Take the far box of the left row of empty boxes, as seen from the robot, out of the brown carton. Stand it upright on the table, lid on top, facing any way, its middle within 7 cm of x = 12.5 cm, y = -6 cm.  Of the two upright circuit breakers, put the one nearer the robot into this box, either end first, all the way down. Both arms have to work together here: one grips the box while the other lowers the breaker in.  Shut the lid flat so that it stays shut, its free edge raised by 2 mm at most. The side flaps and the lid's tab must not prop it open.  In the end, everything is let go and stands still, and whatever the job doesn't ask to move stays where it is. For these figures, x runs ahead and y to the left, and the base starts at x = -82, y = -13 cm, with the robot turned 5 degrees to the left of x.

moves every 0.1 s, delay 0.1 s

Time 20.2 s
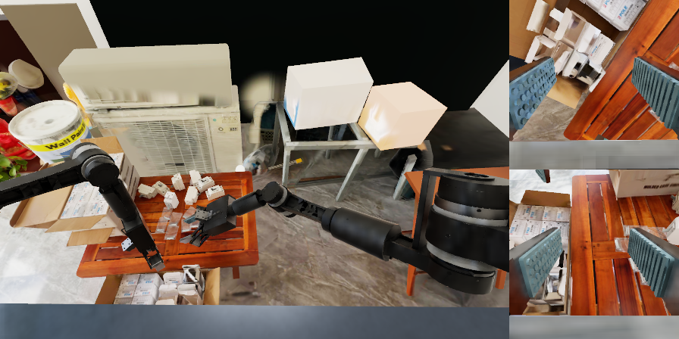C550 R443687340423564501500499600060 L429685317504599488440512579067 E500550

R496511500500500502500 L500510499500493501500
R494512500499500503500 L501511499499490501500
R495515500499500504500 L501513500499490501500
R496511500 L500510500500493501500
R496511500500500502500 L500510500500493501500
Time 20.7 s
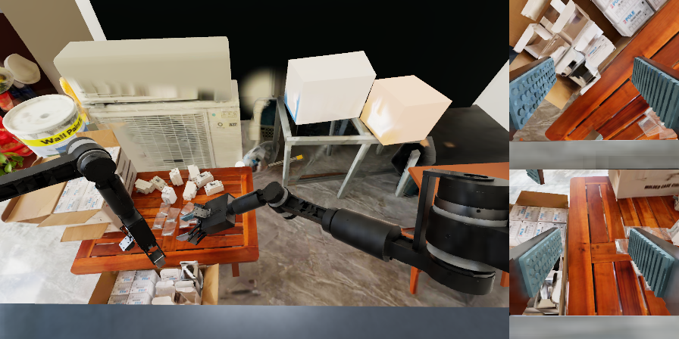C549 R434686339420560501501500600060 L422683315504599488428511569067 E500550

R495512500500499503500 L501511499500491501500
R495515500 L501513500500490501500
R496511500500500502500 L500510500499493501500
R496511500500500502500 L500510500499493501500
R495512500499500503500 L501511499500491501500
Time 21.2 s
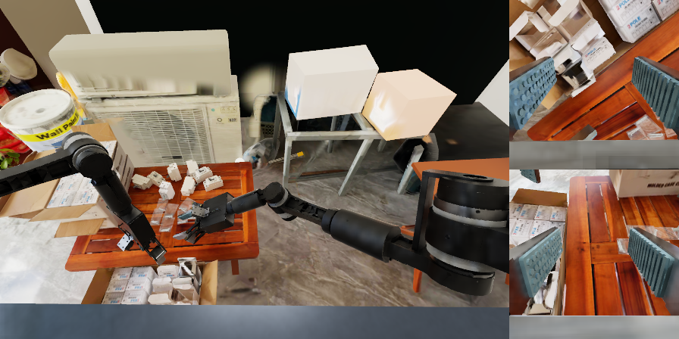C550 R437679341418557501501499600060 L426676317504599488418510557067 E500550

R495515500500500503500 L501513499500490501500
R496511500 L500510500500493501500
R496511500500500502500 L500510500500493501500
R495512500500500503500 L501511500499491501500
R494515500499500503500 L500514500499490501500
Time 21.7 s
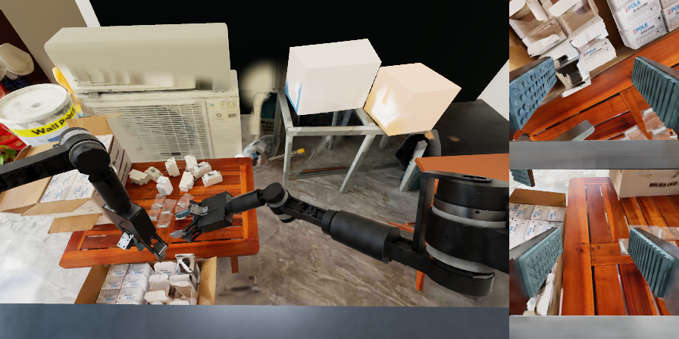C549 R442679340415553500500499600060 L434675315504599488409508541067 E500550

R496511500 L501510499500493501500
R496511500500499502500 L501510499500493501500
R495512500501500503500 L500511499500491501500
R495513500500500503500 L500512500500491501500
R496511500 L500510500499493500500
